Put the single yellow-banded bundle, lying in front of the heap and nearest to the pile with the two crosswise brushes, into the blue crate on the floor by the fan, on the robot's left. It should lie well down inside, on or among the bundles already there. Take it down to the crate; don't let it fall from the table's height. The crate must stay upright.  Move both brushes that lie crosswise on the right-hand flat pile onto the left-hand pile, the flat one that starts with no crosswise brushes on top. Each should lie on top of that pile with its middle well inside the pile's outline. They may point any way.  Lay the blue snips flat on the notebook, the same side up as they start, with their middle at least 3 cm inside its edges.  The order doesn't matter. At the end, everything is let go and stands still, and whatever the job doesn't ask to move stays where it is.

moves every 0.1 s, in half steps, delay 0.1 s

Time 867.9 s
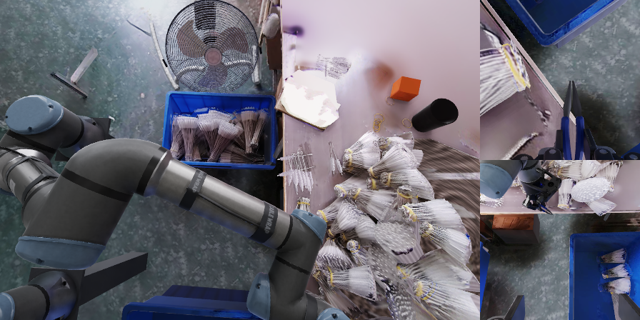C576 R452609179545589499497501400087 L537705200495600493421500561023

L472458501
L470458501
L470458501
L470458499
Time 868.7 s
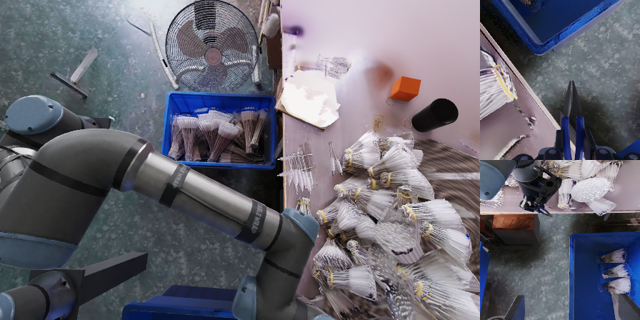C576 R452609179545589499497501400087 L530696200495600493421500561023

L470460501
L470460501
L470460501
L470458501
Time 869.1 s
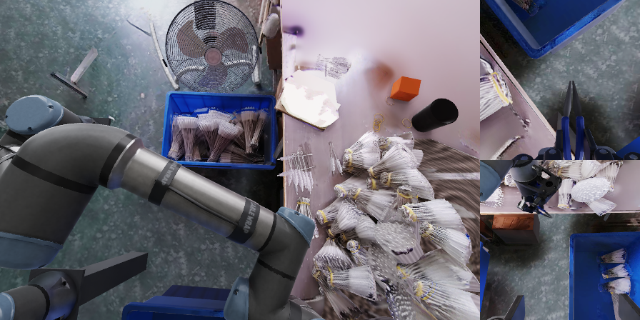C576 R452609179545589499497501400087 L526692200495600493421500561023

L470458501
L470458501
L478468501
L484476499
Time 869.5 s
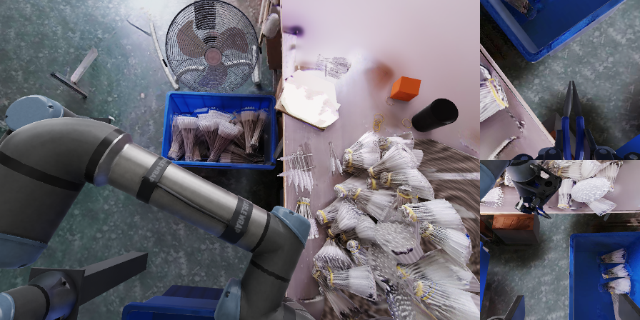C576 R452609179545589499497501400087 L523687200495600493421500561023

L490484498
L496490498
L498492500
L498494500
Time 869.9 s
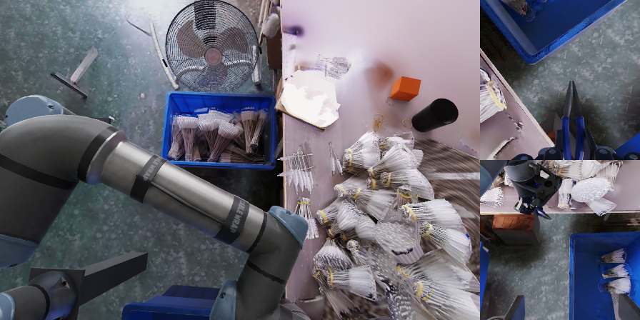C576 R452609179545589499497501400087 L522686200495600493421500561023

L498494500
L500496500
hold
hold
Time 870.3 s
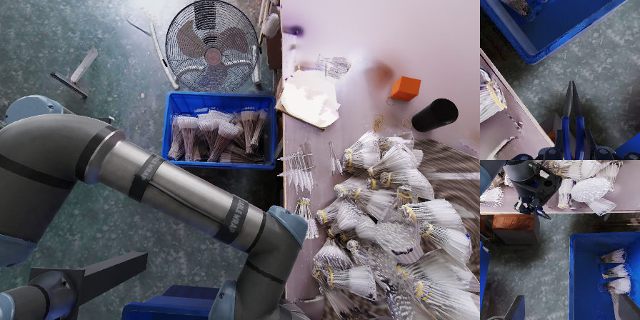C576 R452609179545589499497501400087 L522685200495600493421500561023

hold
L504500504500496500490
L515502520502490502490
L531504543502478502490
L552506574502464502490
L573512608504448502490
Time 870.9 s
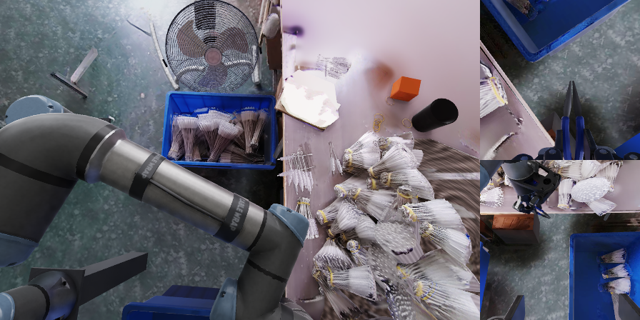C576 R452609179545589499497501400087 L524685203495600493418500557022

L592516639504432502490
L605518671504418502490
L616520700506404502490
L619522728506394502490
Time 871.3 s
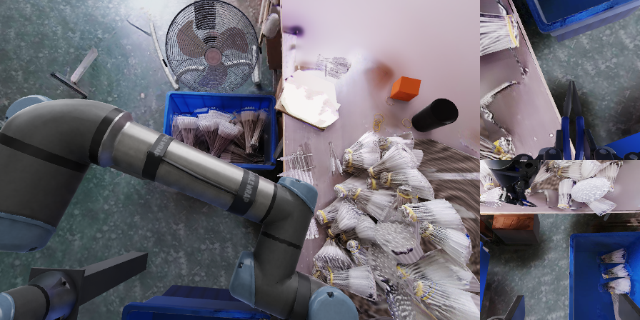C576 R452609179545589499497501400087 L535686219496600493405499531022

L592520685504416502490
L590522703504410502490
L589522723504402504490
L590522757504388504490
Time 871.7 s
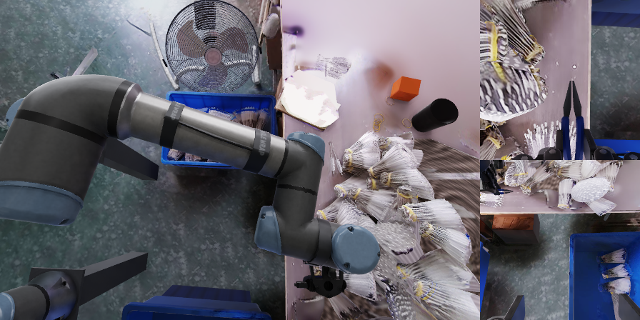C576 R452609179545589499497501400087 L547688244498600494400498492022

L571520710504410502490
L565522730504402502490
L558522746504396502490
L542520699502416502490
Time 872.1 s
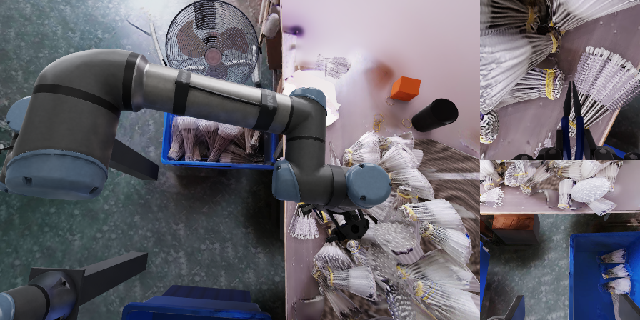C576 R452609179545589499497501400087 L556689271500600495412498452022

L539520723502406502490
L532520741502400502490
L524522765504390502490
L517520714502412502490
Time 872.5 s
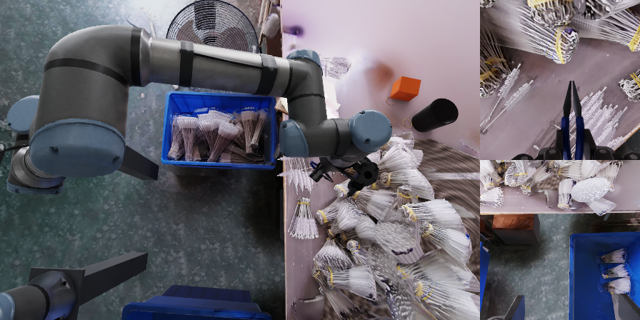C576 R452609179545589499497501400087 L561691299501600496438498421022

L507520720502412502490
L499520718502412502490
L491520724502408502490
L483520725502408502490
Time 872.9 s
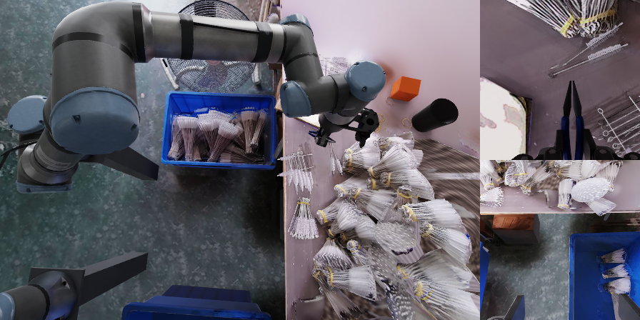C576 R452609179545589499497501400087 L563692325502600498472498404022

L479520709502414502490
L476518683502426502490
L477516647502440502490
L481514607502456502490
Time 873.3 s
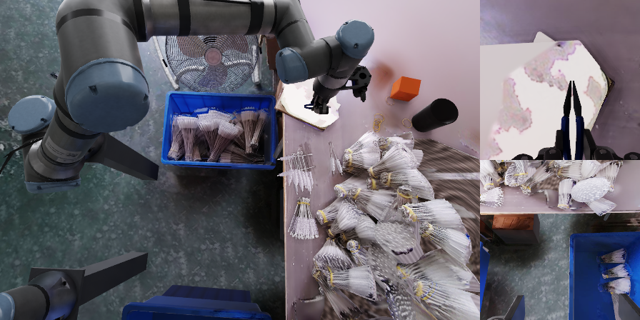C576 R452609179545589499497501400087 L560693349502600499506499400022

L486512568502472500490
L491510540500484500490
L495510522500492500490
L496506512
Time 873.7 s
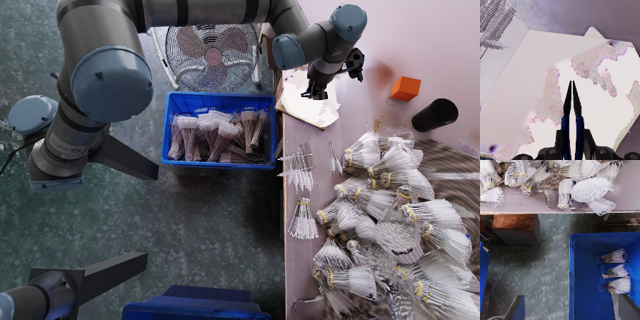C576 R452609179545589499497501400087 L559694357502600500517500402022

L498506508
L498504504
L500504504
L500504502
